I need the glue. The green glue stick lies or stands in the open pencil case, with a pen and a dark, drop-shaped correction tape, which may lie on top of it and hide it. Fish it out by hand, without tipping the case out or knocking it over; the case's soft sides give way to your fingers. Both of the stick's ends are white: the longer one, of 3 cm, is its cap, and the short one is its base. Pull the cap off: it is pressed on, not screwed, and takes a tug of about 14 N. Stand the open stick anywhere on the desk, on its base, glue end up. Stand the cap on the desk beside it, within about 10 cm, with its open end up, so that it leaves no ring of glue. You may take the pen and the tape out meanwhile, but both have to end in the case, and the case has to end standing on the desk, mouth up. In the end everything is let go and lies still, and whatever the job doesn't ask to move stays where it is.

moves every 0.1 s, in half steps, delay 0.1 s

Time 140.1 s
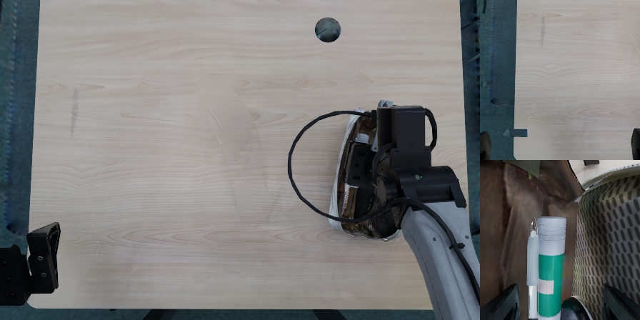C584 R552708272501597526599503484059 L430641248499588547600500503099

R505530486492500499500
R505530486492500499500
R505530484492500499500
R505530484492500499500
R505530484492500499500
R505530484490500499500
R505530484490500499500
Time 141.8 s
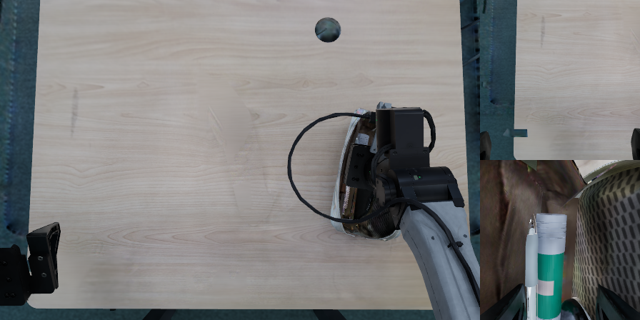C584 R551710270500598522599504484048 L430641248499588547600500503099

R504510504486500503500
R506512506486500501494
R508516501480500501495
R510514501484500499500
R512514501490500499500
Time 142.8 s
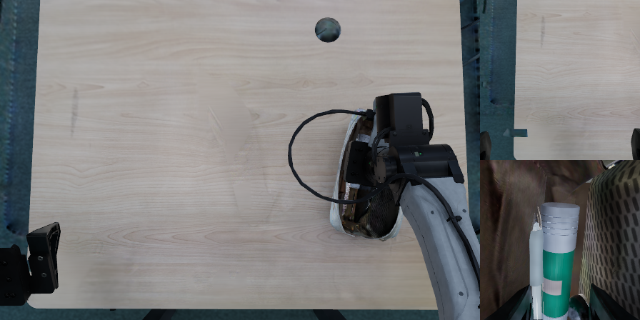C584 R550711270495599511598506484041 L430641248499588547600500503099

R512512501
R512512499498500494500
R512512497496500494500
R512512497496500494500
R512512497496500494500
R512512499498500494500
R512512499498500494500
R512512497498500494500
R512516497496500494500
R512520499496500494500
R512526499494500494500
R512532499492500495500
R512532499494502494500
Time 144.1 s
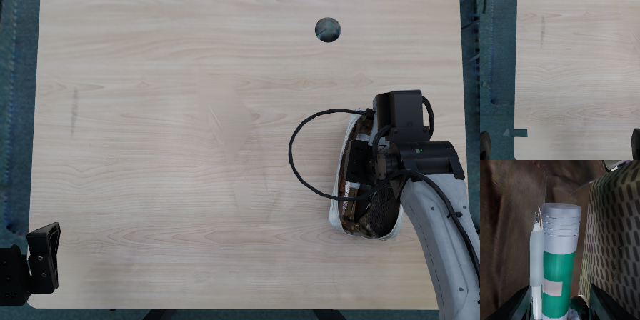C584 R550711270495599510599507484041 L430641248499588547600500503099

R512532499494502494500
R510530497494500494500
R510530495494500494500
R510530495494500494500
R510530495494500494500
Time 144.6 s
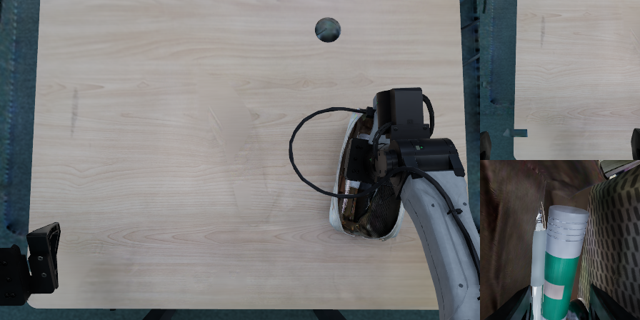C584 R550712271495599510599506484041 L430641248499588547600500503099

R510530495494500494500
R510530495494500494500
R510528493494500494500
R510528493494500494500
R510528493494500494500
R510528493494500494500
R510530493494500494500
R510528493494500494500
R509528489494500494511
R507526485494500494511
R503526486494500496506
R503526486494500496505
R503526486494500496505
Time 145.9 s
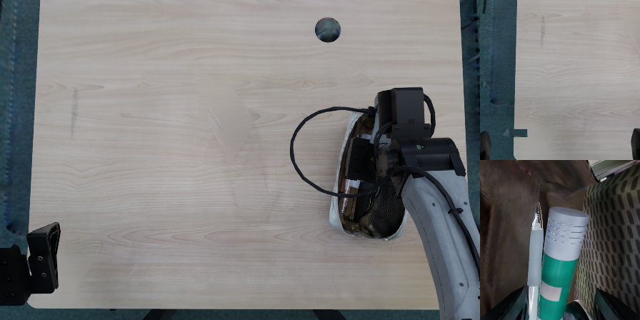C584 R551712271496599510598506484047 L430641248499588547600500503099

R503526486494500496505
R503526486494500496505
R503528486494500496505
R503526486494500496505
R503526486494500496505
R503528486494500496505
R503526486494500496505
R503526486494500496505
R501526486494500496505
R503526486494500496505
R503526486494500496505
R501526486494500496505
R503526486494500496505
R503526486494500496505
R501514492498502498500
R500502498502504500500
R500498502508506499495
R500496506514508497495
R501494508518510497486
R501490508520512495489
R502490506516512493488
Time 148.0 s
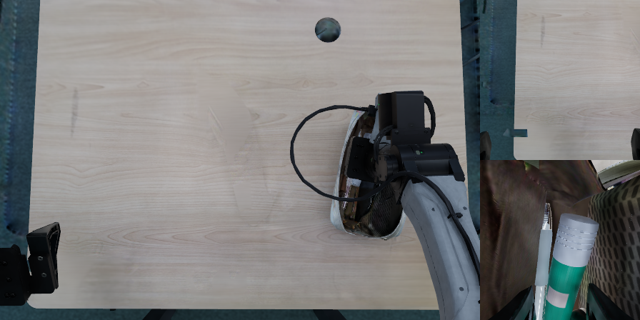C584 R551712273495598517598508482033 L430641248499588547600500503099

R506490504512514493493
R508490499508512493500
R508492495506508494500
R508492495506508494500
R506492496504506494500
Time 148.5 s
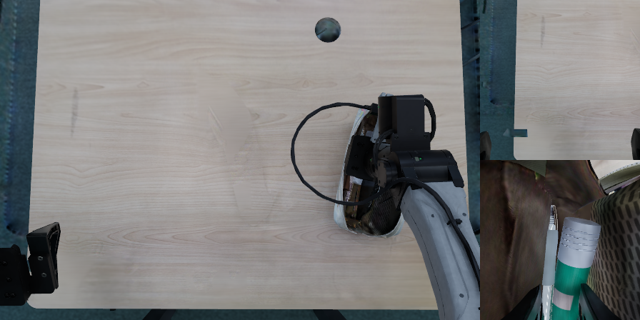C584 R551712274496598521598508479027 L430641248499588547600500503099

R506492496504506494500
R506492496504506494500
R506492496502504496500
R502494498
R498494500
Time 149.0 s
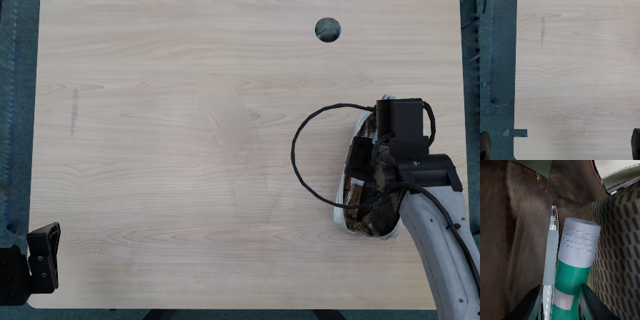C584 R552712274500598522597505476027 L430641248499588547600500503099

R498494500
R496494500
R496494500
R496494502
R496494502
R496494502
R496494504
R496494504
R496496502
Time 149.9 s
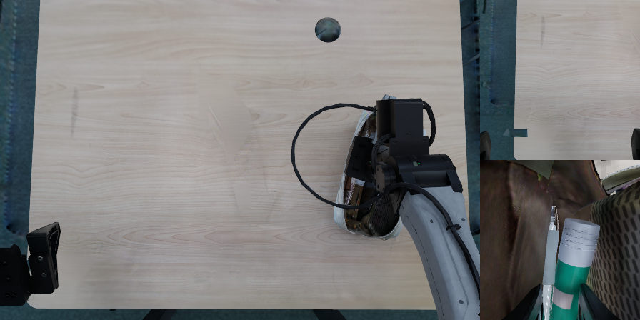C584 R552712274501598522597505476027 L430641248499588547600500503099

R496496502
R498494502502500502505
R500494502502502500505
R504496502502506500500
R508496503502508498500
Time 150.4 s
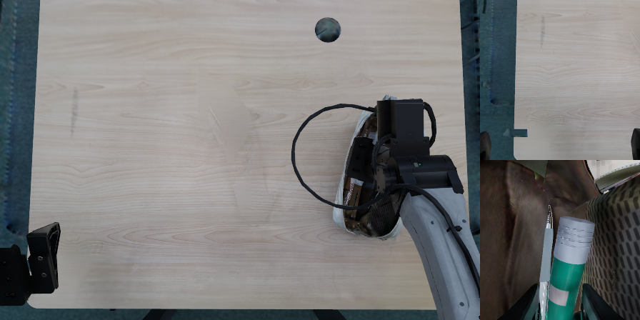C584 R552711273501598522597504476030 L430641248499588547600500503099

R510498503502510498496
R512502503504512498495
R510502503502510500500
R508502503502506500500
R506502504
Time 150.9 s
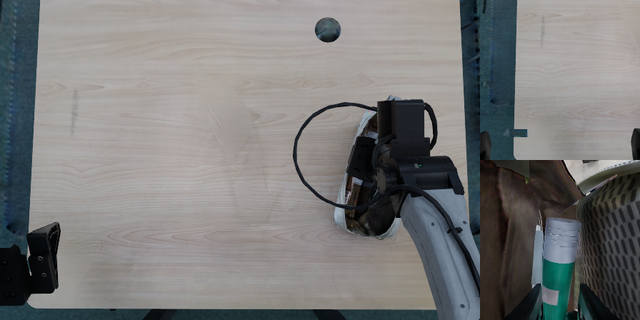C584 R554711273504597523596503472026 L430641248499588547600500503099

R504502504
R504502504
R504502504
R502502504
hold
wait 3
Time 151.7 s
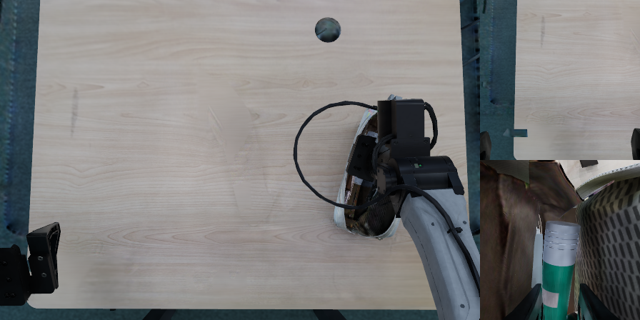C584 R554711274504597524596503471026 L430641248499588547600500503099

R496496498496498504494
R490490497492496507494
R481484487489496513493
R473478490491496517495
R474476502497496514500
R476478498497496514500
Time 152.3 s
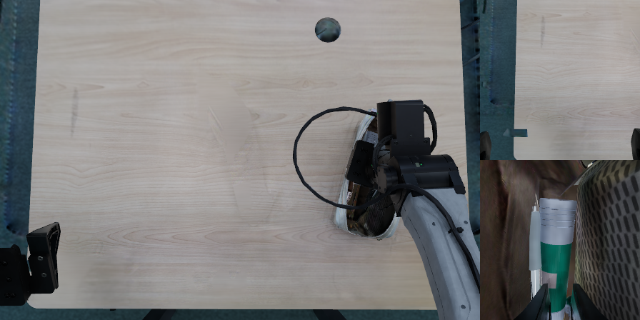C584 R552710270500599517596505471017 L430641248499588547600500503099

R477480494497496514500
R477480492497494514500
R479480494499494512500
R484482497501494510500
R486484495501494508500
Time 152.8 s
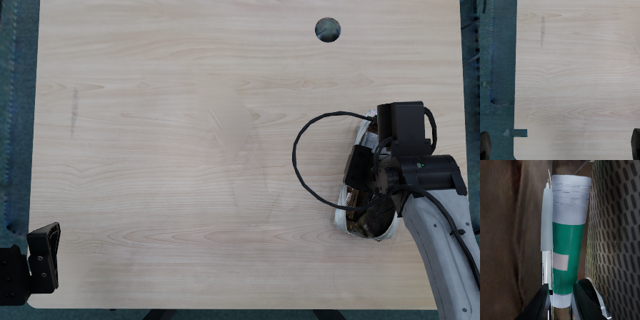C584 R549709267495599513596509472017 L430641248499588547600500503099

R485488491498496506500
R485492485496496506500
R485496485496496506500
R489496485498496504500
R491496489498496504500
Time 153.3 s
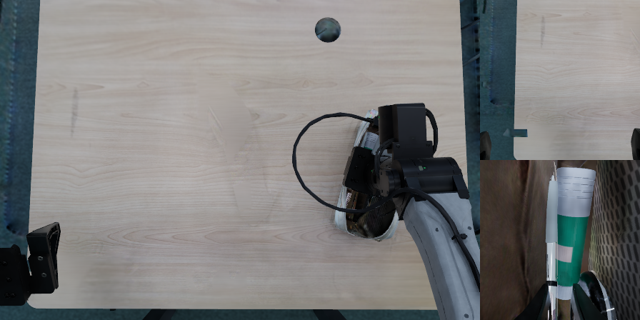C584 R549709266493599512595511472017 L430641248499588547600500503099

R491496491
R491496493
R491496493
R492496495
R494498496
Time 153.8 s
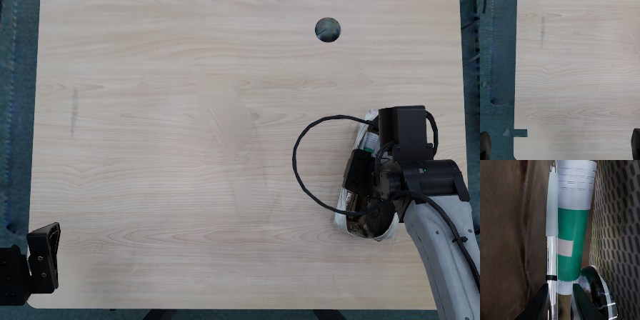C584 R548708265492599512595512472017 L430641248499588547600500503099

R496500498
R496500498
hold
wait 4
R496506496498502496500
R494510494498504494500
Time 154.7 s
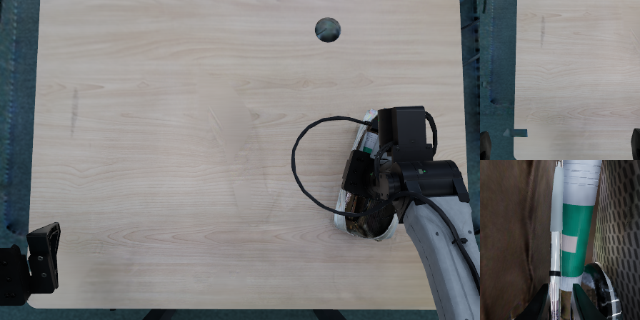C584 R547708265491599512596512473017 L430641248499588547600500503099

R494510494497504492500
R500514494497506492500
R504518496497508492500
R508518495498508494500
R508516501500506496500
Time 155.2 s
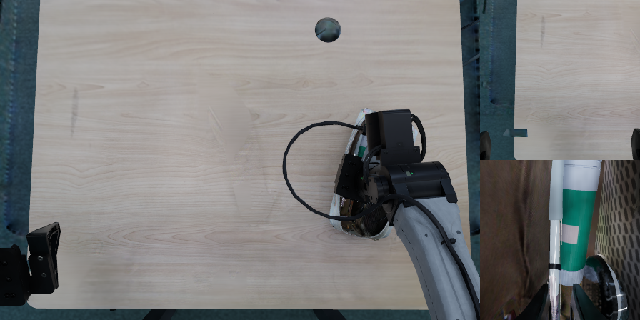C584 R545710263493599509596510474017 L430641248499588547600500503099

R506518504500506496500
R506516506500506496500
R506514504500506496500
R508514503500506496500
R508514503500506496500
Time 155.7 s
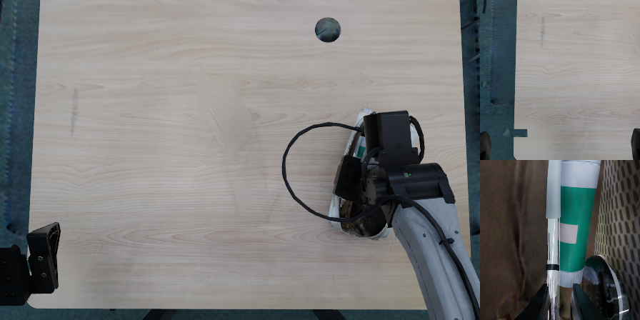C584 R545710263493599510596510474017 L430641248499588547600500503099

R508514503500506496500
R508512503500506496500
R508512501498506496500
R508512501498504496500
R508510501
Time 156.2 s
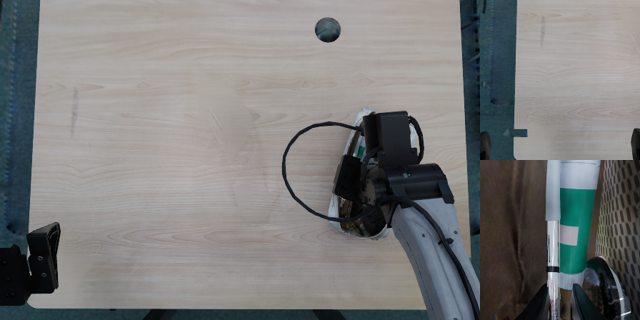C584 R545711263493599511596510473017 L430641248499588547600500503099

R508510499
R506510500
R506510500
R506510500
R504510498
R504508498
R504508498
R504508498
R502508498
R502508498
R504508498
R504508498
R504508498
R502508498
R502508498498500498495
R504508498498500498495
R504508498498500498493
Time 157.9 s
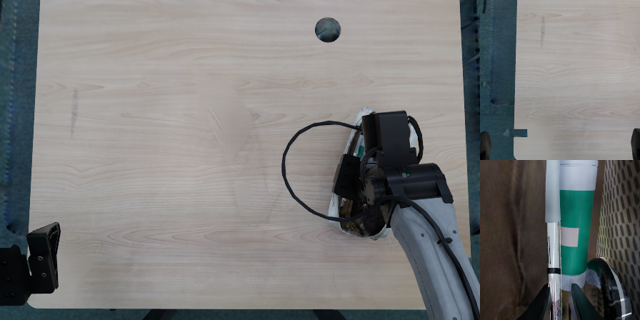C584 R545711264494599511596509473013 L430641248499588547600500503099

R506508496496500498494
R506508496496500498495
R508508495496500496495
R508508495496500496495
R508508495496500496495
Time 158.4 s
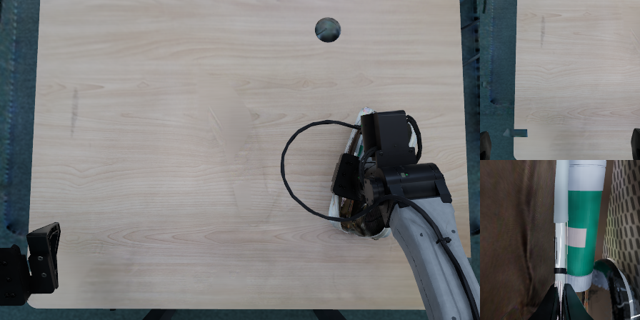C584 R544711264493599512596510473005 L430641248499588547600500503099

R508508495
R508508495
R508508495496500496505
R508508495
R508508495
R508508495
R508508495
R508508493
R508508493
R508508495
R508508495
R508508495
R508508495
R508508495
R510508495
R506502496
R504496498
R508490497
R510482501
R514472503
R518462503500500496500
R515464509
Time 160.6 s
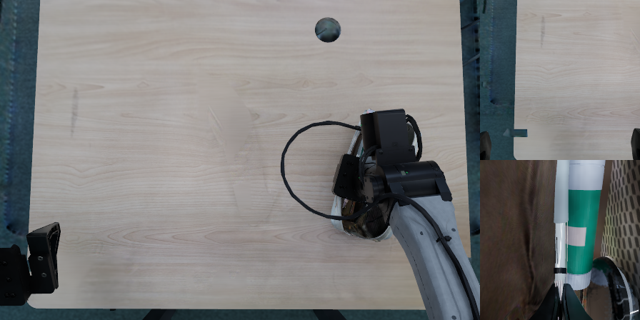C584 R546710262496600508596506472005 L430641248499588547600500503099

R509466513506500502500
R505468516508500503500
R503470516508500503500
R503470516508500503500
R503470516508498503500
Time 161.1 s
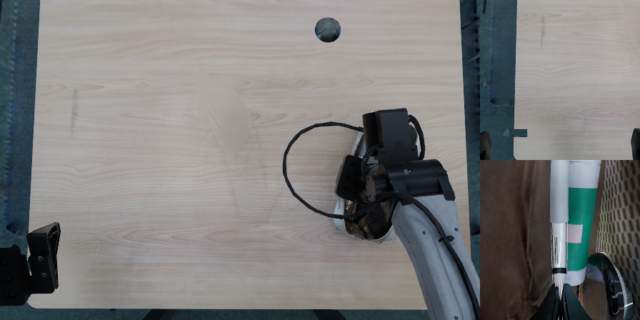C584 R547710262497600507596505471004 L430641248499588547600500503099

R501472516506498504500
R495474514506498504500
R493480511506498504500
R492486507506498504500
R492490503
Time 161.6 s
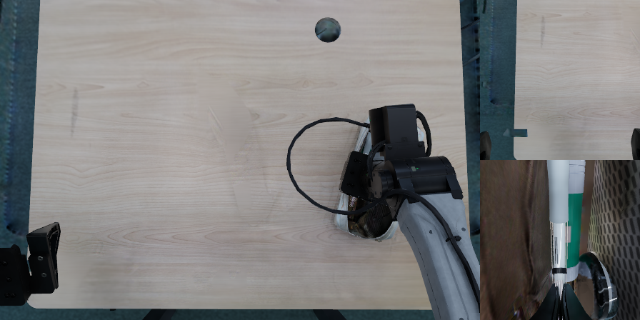C584 R548707263497600508596505471004 L430641248499588547600500503099

R494490500
R496492500
R496496500
hold
hold
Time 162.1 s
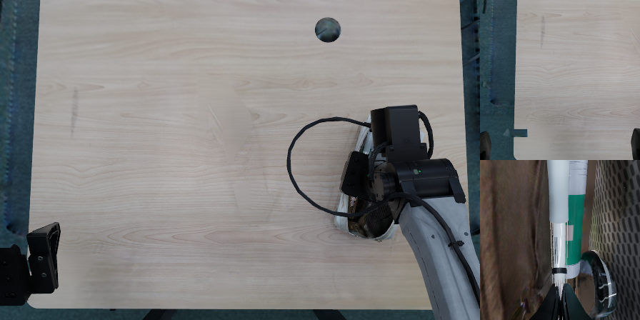C584 R548706264496599510596507472004 L430641248499588547600500503099

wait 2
R505486492500500498500
R513472485500500494500
R517442483501500492500
R521422484503500490500
R524404498505500488500
R524394504507502487500
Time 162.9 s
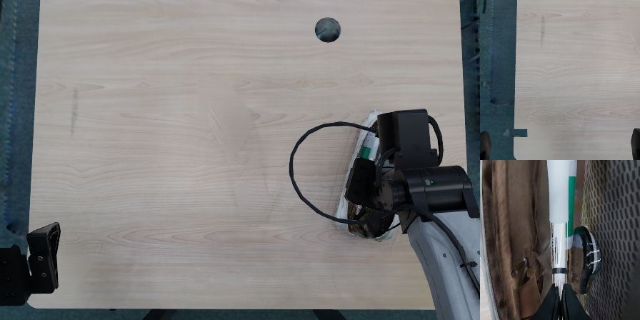C584 R549694260498600509596505472005 L430641248499588547600500503099

R551426506507502487500
R576458502505502490500
R590482493499502490500
R592492491497498492500
R590494493500496494500
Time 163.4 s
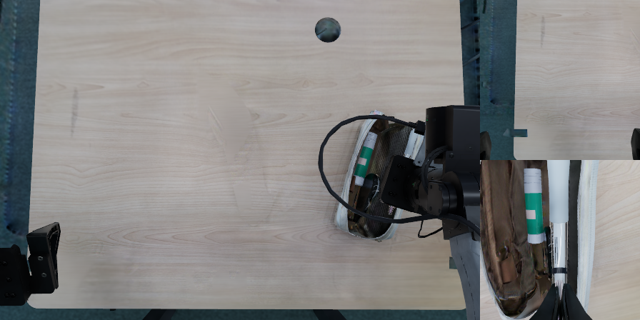C584 R561684260502599512595502470005 L430641248499588547600500503099

R590494493502494494500
R584512494502494496500
R578528492502492496500
R560536492498494498500
R533568484492494501500
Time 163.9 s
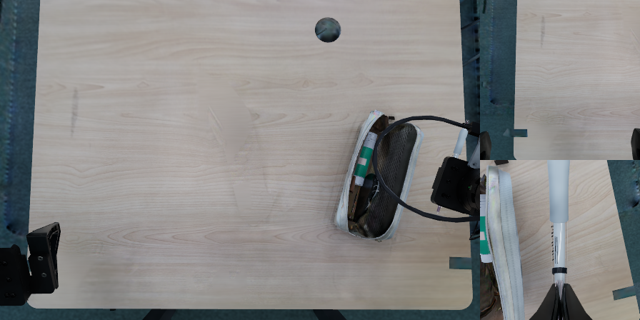C584 R578685260505599516595500469005 L430641248499588547600500503099

R511590487492494501500
R501590482488496503500
R499594480486498503500
R499596486488500503500
R499602480486500505500
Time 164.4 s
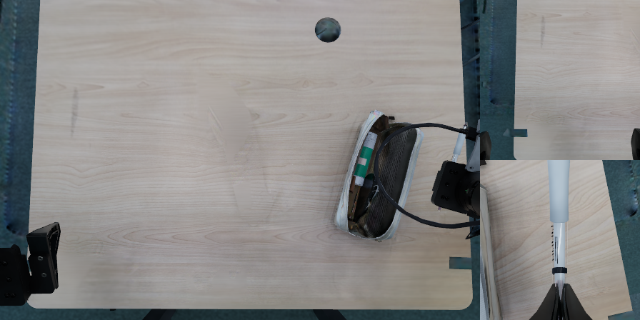C584 R581696262506598520596500472005 L430641248499588547600500503099

R498598476482502505500
R496588476482502505500
R498578476484502505500
R498570476484502505500
R498562474484502505500
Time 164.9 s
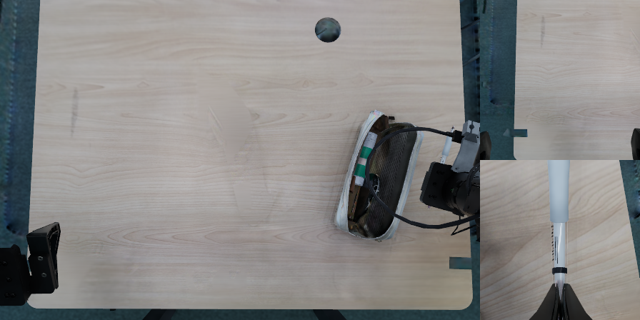C584 R581707262506598520596500472005 L430641248499588547600500503099

R498558476486502505500
R498558474486502505500
R498560474484502505500
R496560474484502505500
R496560474484502503500
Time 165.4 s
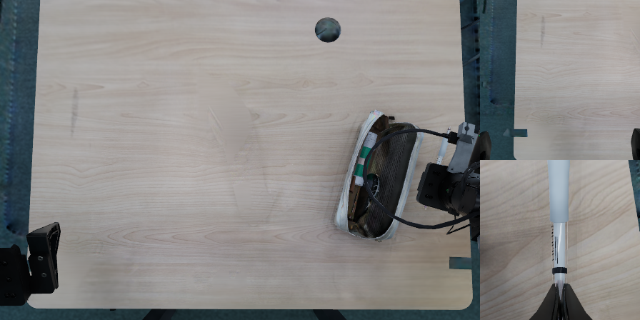C584 R581710262506598520596500472005 L430641248499588547600500503099

R496552472484502503500
R496548472484502503500
R498544474486502503500
R498542474486502503500
R496542474486502503500
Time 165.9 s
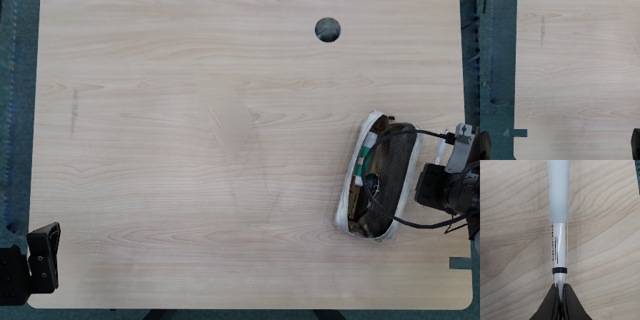C584 R581712262506598520596500472005 L430641248499588547600500503099

R496542474484502503500
R498534478488502503500
R501518486494500502500
R502506494
R502504496
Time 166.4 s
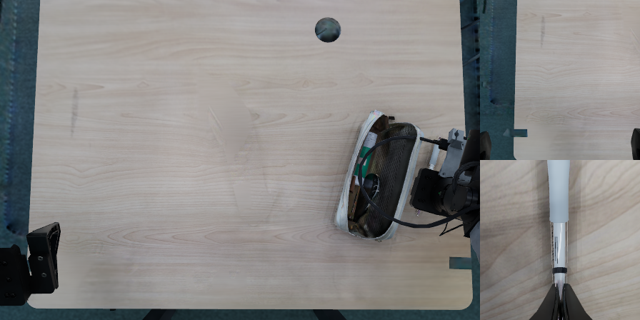C584 R580716259504599514596501472005 L430641248499588547600500503099

R502504496
R502504496
R500504496
R500502496
R500502496
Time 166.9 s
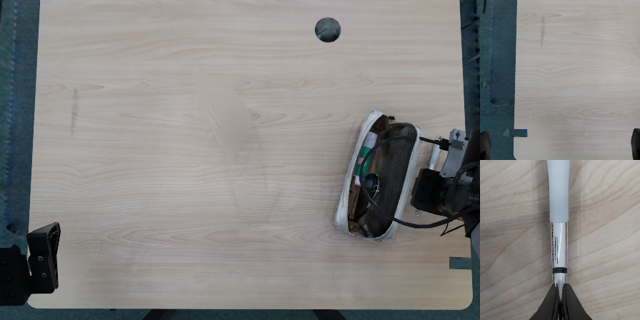C584 R580716259503599515596501472004 L430641248499588547600500503099

R500502496
R500502498
R500502496
R500502496
R500502498498500500490
R500500500
R500500500500500500523
R500500500500500500523
R500498502500500500515
R501492510
R501492510
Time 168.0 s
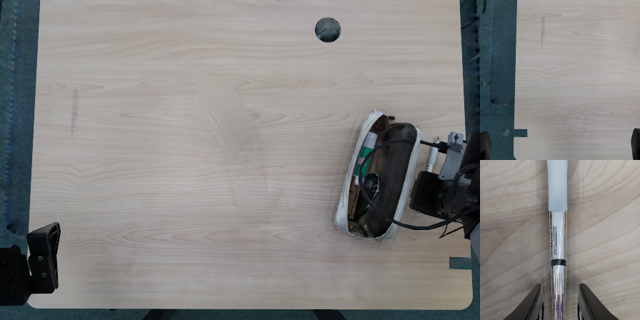C584 R580718258503599513596501472026 L430641248499588547600500503099

R501492512
R503464520
R506434528
R506396530508500497500
R506374526510500497500
R499358514512500497500
R497342516518500495500
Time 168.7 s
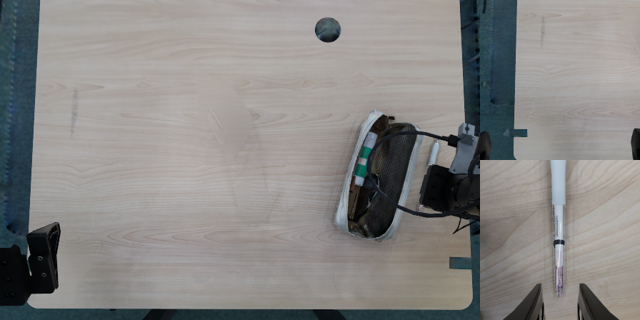C584 R580706258501600507596501472026 L430641248499588547600500503099

R466358531520500495500
R437382543518500495500
R415426546512502497508
R415456546510506497508
R427480540506510498500
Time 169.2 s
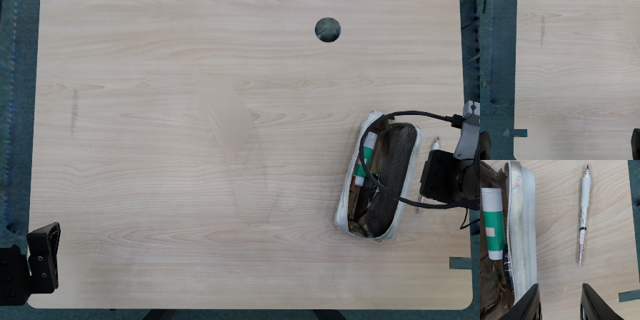C584 R569685265502599514597501475033 L430641248499588547600500503099

R452492528502510500500
R460492523502510500505
R464486523504508500505
R460484523504506498500
R463486519
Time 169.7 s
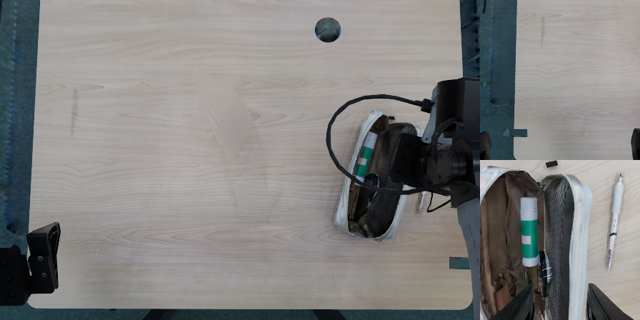C584 R560686269503599512596501473037 L430641248499588547600500503099

R471488518
R477486516
R477486516
R477486514
R477488514
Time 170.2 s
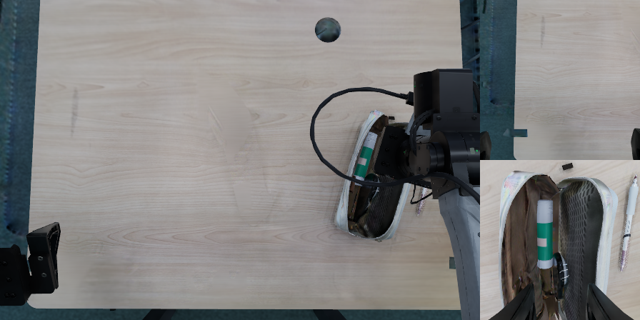C584 R556686271503599512596500472037 L430641248499588547600500503099

R479488512
R485486511
R489486509
R490486507
R490486507
